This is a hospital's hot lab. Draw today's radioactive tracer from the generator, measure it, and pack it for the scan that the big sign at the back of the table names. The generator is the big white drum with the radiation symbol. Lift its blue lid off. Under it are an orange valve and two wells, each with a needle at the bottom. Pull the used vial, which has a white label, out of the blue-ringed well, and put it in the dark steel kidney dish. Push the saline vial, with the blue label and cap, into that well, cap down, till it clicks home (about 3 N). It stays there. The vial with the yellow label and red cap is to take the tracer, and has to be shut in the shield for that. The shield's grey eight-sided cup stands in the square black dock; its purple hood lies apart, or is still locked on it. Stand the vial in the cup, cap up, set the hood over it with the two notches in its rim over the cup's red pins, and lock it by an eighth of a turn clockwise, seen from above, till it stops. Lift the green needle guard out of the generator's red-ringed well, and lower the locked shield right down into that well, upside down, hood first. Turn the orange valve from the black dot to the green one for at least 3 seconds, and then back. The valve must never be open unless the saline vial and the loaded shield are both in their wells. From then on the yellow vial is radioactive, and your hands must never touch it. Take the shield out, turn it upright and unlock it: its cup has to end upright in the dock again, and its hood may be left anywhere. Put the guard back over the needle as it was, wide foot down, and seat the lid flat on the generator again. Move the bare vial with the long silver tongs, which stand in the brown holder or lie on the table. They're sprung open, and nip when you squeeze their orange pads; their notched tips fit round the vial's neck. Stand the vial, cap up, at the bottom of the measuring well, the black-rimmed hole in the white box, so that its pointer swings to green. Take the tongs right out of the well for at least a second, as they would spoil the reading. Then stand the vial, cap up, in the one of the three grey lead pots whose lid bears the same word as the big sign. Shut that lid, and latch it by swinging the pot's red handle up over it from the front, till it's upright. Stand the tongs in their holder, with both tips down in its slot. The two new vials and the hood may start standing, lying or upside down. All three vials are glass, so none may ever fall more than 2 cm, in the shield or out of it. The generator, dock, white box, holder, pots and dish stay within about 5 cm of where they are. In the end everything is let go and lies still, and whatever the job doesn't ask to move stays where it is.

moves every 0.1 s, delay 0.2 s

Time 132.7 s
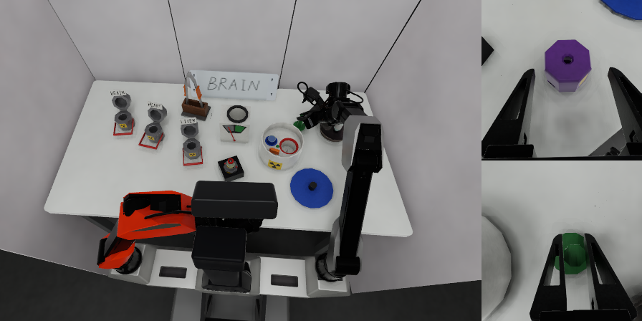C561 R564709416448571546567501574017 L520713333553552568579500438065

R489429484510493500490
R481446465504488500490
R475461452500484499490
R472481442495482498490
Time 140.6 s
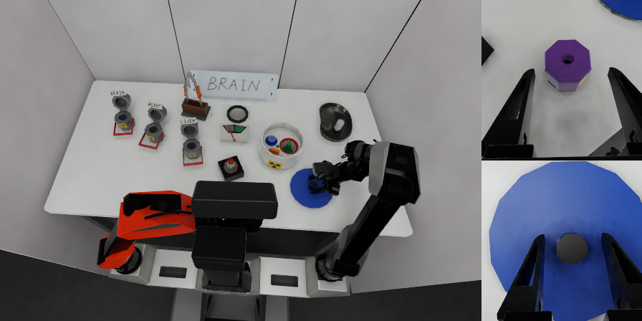C561 R570721349440580499496499600048 L520713333553552568579500438065

hold
hold
R499500500500500501460
R499500500500500501460
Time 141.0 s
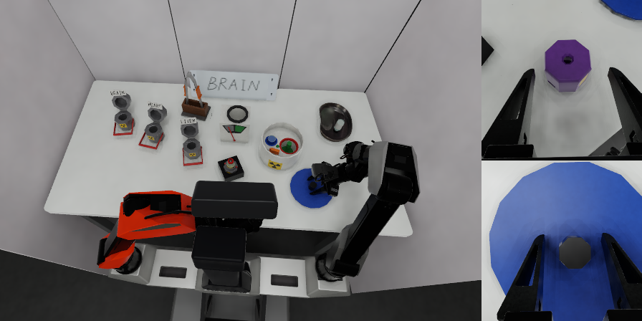C561 R569722348440580498496499600048 L520713333553552568579500438065

R500500500499500500466
R500500500500500500477
R500501500500500500477
R500500500500500500477
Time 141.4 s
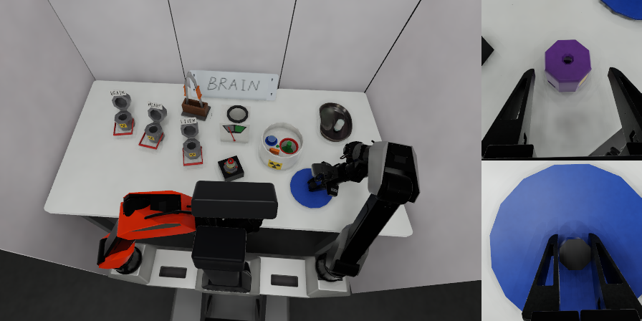C561 R569722348440580498496499600024 L520713333553552568579500438065

R500488500
R500475501
R501453505
R502437510
R498430516504502498490
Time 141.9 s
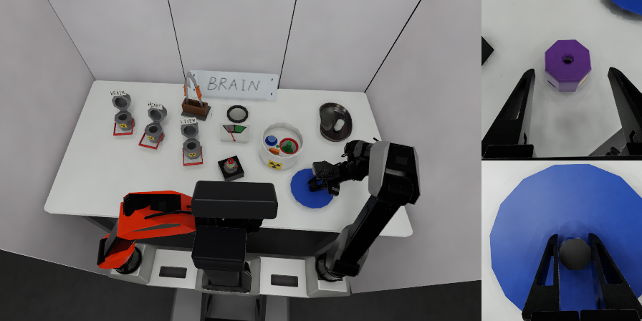C561 R569717347439579495496503600024 L520713333553552568579500438065

R494431521503504497490
R484451539504508496490
R476470555504511495490
R464489559503511497490
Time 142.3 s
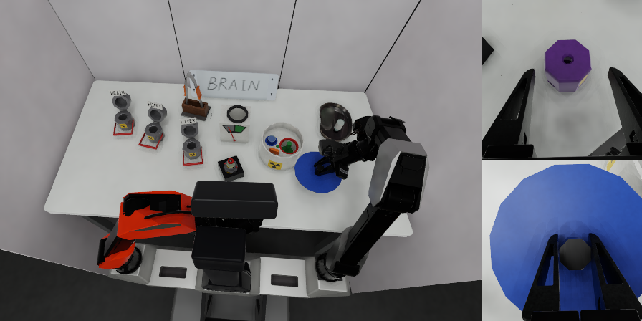C561 R567693354441580499503503600024 L520713333553552568579500439065

R456499557502512499490
R449506549503512502490
R446508542503512504490
R464513524502506503490
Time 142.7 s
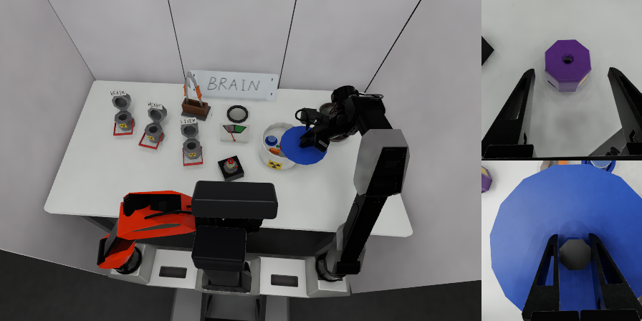C561 R554688375444582512524502597024 L520713333553552568579500439065

R482517511503501501490
R496511503
R500503500
R500496501
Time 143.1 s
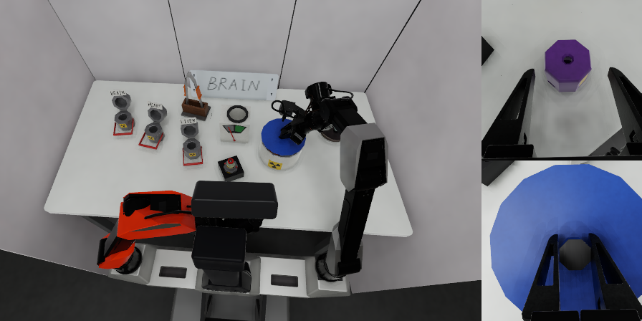C561 R542694384443580518532501595024 L520713333553552568579500439065

R500495501
R500494501
R500494501
R500496500
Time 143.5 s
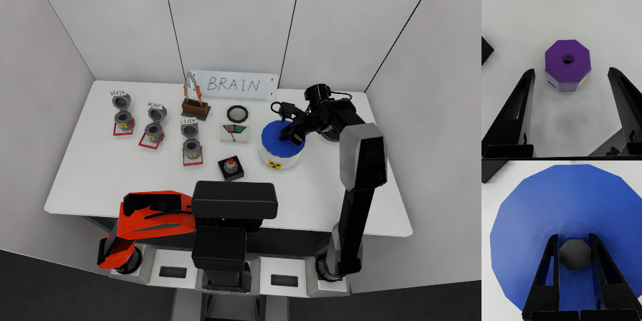C561 R542695384443580518532501595024 L520713333553552568579500439065

R500498500
hold
hold
hold
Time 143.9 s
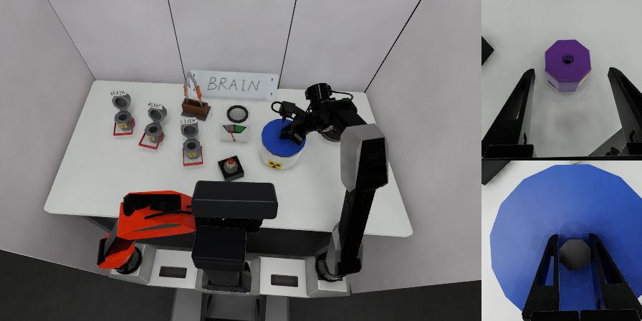C561 R542694385443580520532499595024 L520713333553552568579500439065

R500503500
R500506500
R500507500
R500508500
R500508500
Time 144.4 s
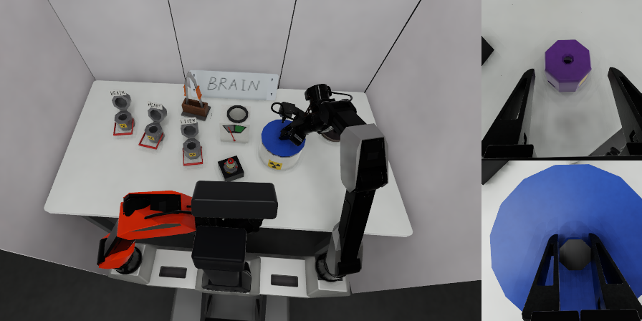C561 R542695385443580520532499595024 L520713333553552568579500439065

R500506500
R501506500
R501508500
R501506500
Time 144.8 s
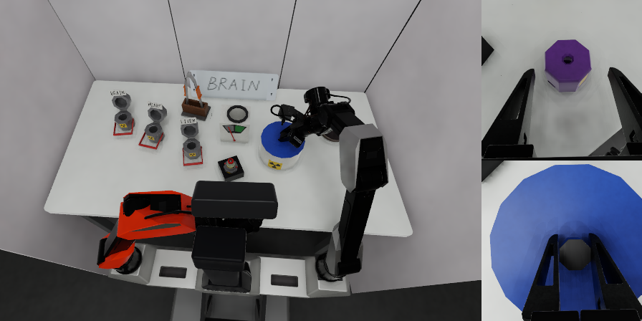C561 R542698385443580520532499595024 L520713333553552568579500439065

R501504499
R501504499
R501504500
R501504500
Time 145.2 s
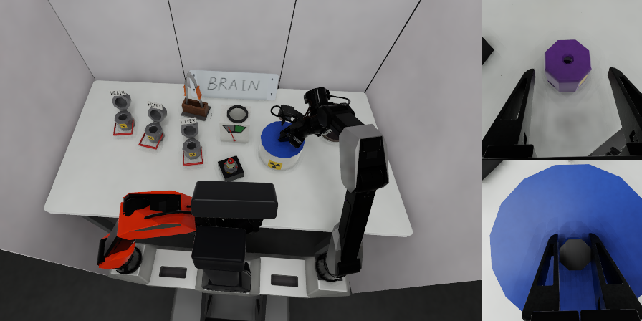C561 R542698385443579521532499595024 L520713333553552568579500439065

R501503500
R501503499
R500502500
R500502499
R500502500
hold
hold
R500500500
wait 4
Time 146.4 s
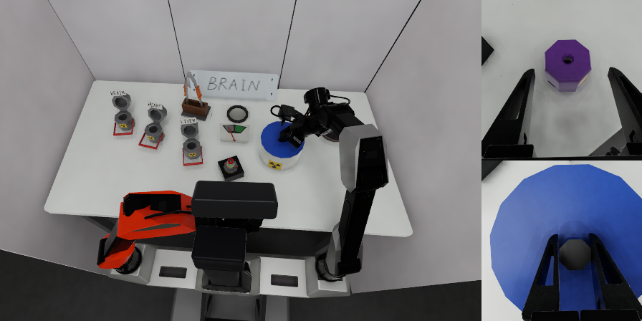C561 R542698385443580520532499595024 L520713333553552568579500439065

R500500500500500500519 L500482504500499500515
R500500500500500500519 L500463508500499500515
R500500500500500500515 L500451531500496496509
R500498500 L496451550500494494500
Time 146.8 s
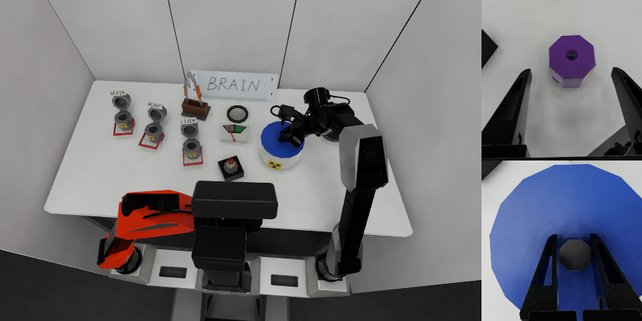C561 R542698385443580520532499595033 L519711333550554567579503439075

R500497500 L487463564501492494500
R500498500 L482472567502491495500
R506488498 L477477568503491496500
R512477496 L474480567503492496500
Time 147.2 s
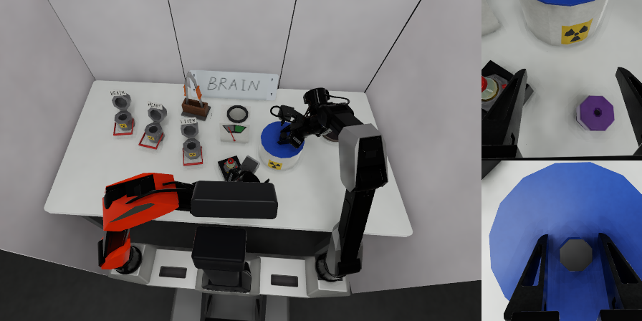C561 R542699385443580520532500595041 L517695351549550571583498444080

R527464497503509500500 L469482565503492496500
R539458496505518500500 L466482565504491497500
R551458491506528499500 L462483562504492498500
R556460485507534499500 L460485560504492498500
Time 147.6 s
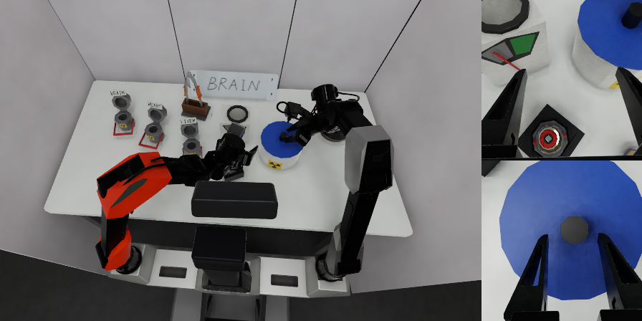C561 R548691383445580523538500592041 L507688376544546577588496452080

R556463479509535501500 L454488557505492498500
R555464474511536502500 L451490555506492499500
R553467469511536503500 L446498552506492500500
R549469465512535504500 L445504550506492500500
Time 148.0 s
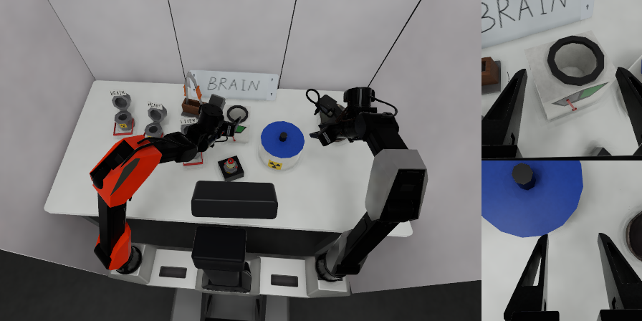C561 R570679378464578550577494564041 L492681398538539584592497460080

R546473462514535505500 L443514545506492500500
R543476459515535506500 L441522542506493501500
R535481461514530506500 L445525533504494502500
R528484465514525505500 L450524526503494502500
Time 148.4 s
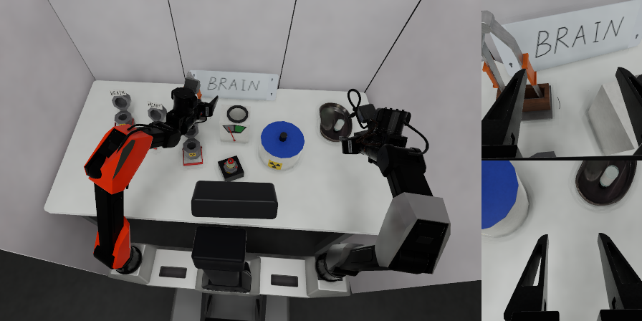C561 R589670365491568573598495517041 L472681417530529591595499469080

R515490479509514502500 L472515514501496502500
R505495490503504500500 L489509505
R500497498 L501503500
L502501500
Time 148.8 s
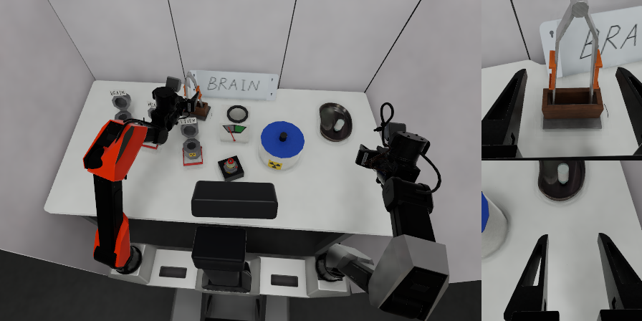C561 R598665354510557582599500488041 L456687426523526594597502475080

hold
hold
hold
hold
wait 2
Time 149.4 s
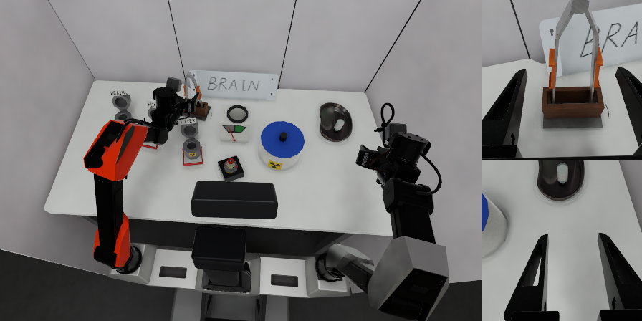C561 R598665354510557581599499488041 L456688426523526594597503475080

hold
L505508512500501499500
L510516524499501498500
L509521526
L506524522
L502517513
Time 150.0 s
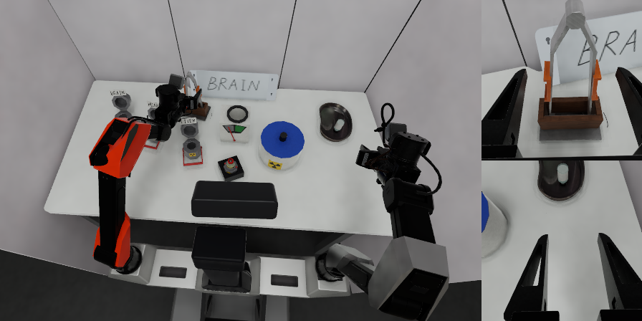C561 R598665354510557582599500488041 L459688431525524594597502474080

L500510506
L499505501
hold
hold
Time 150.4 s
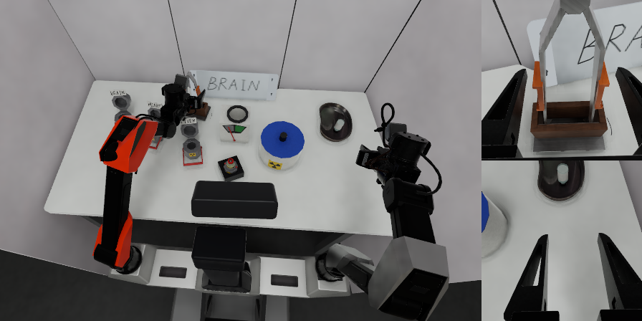C561 R598665354510557582599500488041 L461694435525527593596502474080

hold
hold
hold
hold
hold
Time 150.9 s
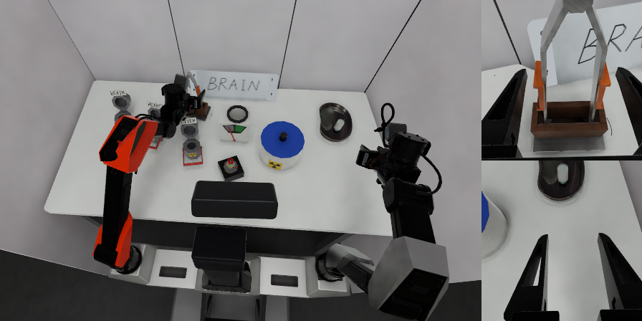C561 R598665354510557582599500488041 L461694435525527593597501474080

hold
L500500500500500500463
L500500500500500500463
L500500500500500500476
L500500500500500500493
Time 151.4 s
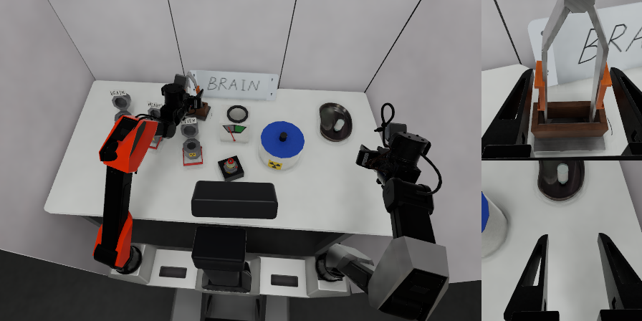C561 R598665354510557582599500488041 L460694435525527593597501474059

hold
hold
hold
L500487501501500499506
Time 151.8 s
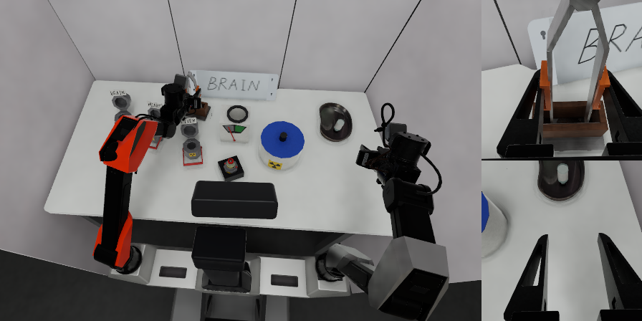C561 R598665354510557582599500488041 L461694435525527593597501474047

L500473501503500499500
L500462500503500499500
L500456500503500499500
L504445488503503499500
L509438475502506500500
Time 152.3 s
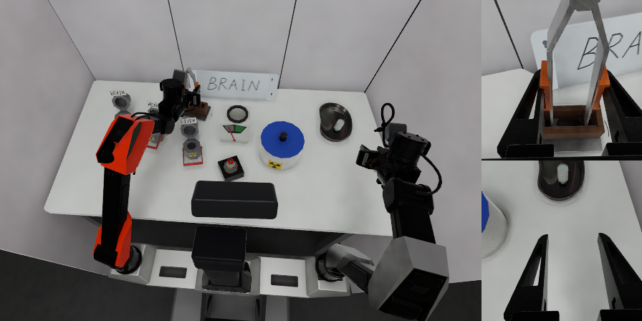C561 R598665354510557582599500488041 L460688435525527593597501474047

L511435459502509500500
L514433449504512499500
L515442441504514499500
L517451437503516499500
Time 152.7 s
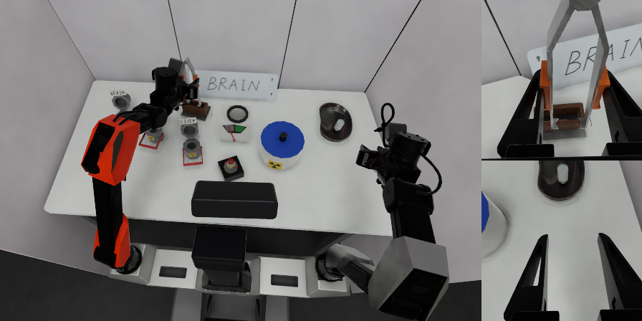C561 R598665354510557582599500488041 L463671426532529590594501466047

L526466437502521500500
L534476438502524500500
L542493443501526499500
L547505447500528500500
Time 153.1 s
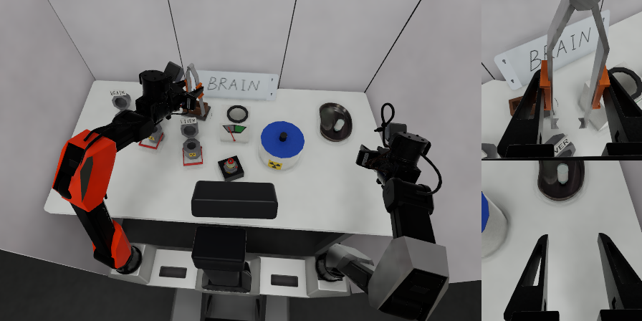C561 R598665354510557582599500488041 L471658403554529579582501443047

L546513449500528500500
L545517449500528499500
L539520448500527499500
L535520448501526498500
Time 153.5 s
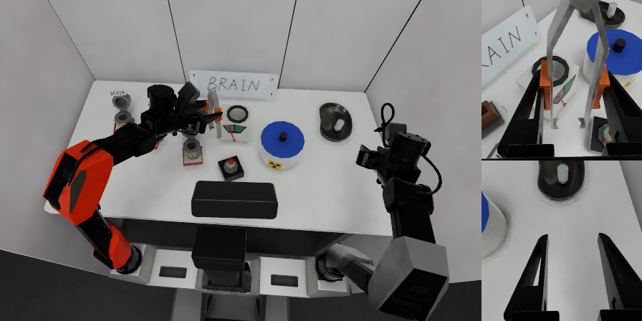C561 R598665354510557582599500488041 L488661382580529553555500416047

L521520466501516499500
L510521484500507500500
L503513495
L502505498
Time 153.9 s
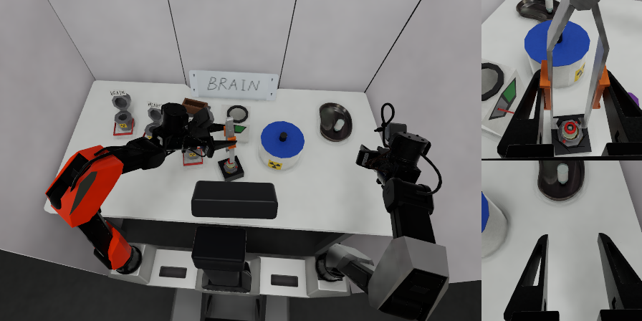C561 R598665354510557582599500488041 L499669366592528529530500405047

hold
L501499499
L501499499
L501498499
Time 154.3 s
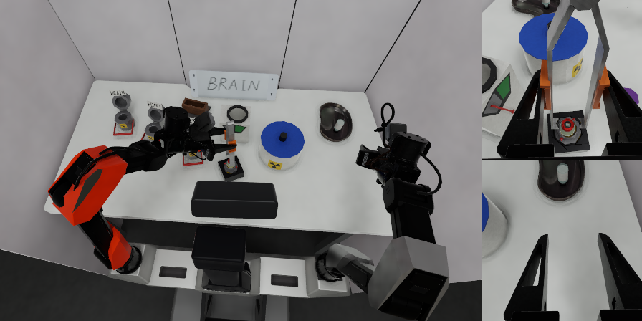C561 R598665354510557582599500488041 L499672366592529527529499404047

hold
hold
L501504499
L502509500
L501513500
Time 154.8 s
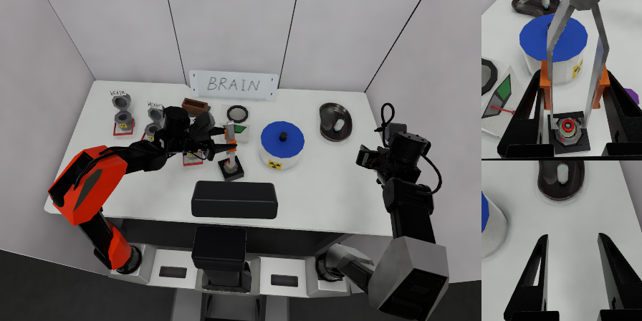C561 R598665354510557582599500488041 L499672366592528527529500404047

L501515500
L500515500
L500514500
L500509500
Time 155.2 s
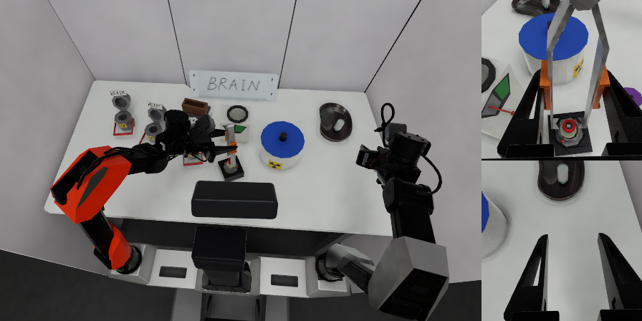C561 R598665354510557582599500488041 L499675366592527528528500404047

L500505501
L500502501
hold
hold
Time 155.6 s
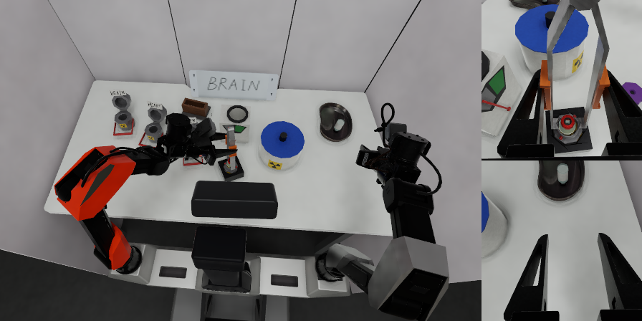C561 R598665354510557582599500488041 L499679365592528527528500404047

L500500501501500500490
hold
L500501500500500500489
L500501500500500500492
L500500500500500500494
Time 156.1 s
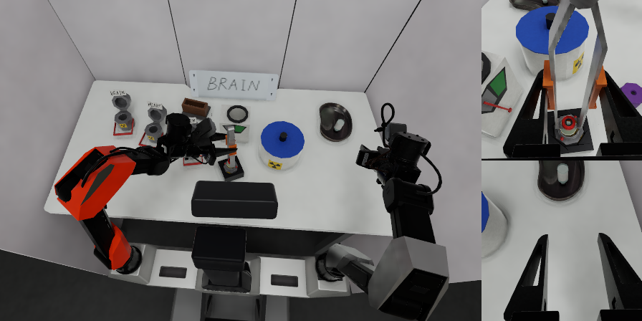C561 R598665354510557582599500488041 L499678366592528527528500404040

hold
hold
hold
L500501500500500500506
